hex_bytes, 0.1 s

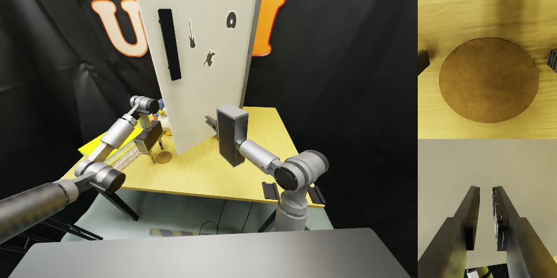R -5 275 402, -49 16 86, 8 99 -14, 10. L -285 558 490, 0 100 0, 21 0 98, 91. Base. Head -2 42. Camera 578, -1 67 74, 100 1 0

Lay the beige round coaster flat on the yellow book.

800800800800800800E517FC7FB815800800800000800800800800800
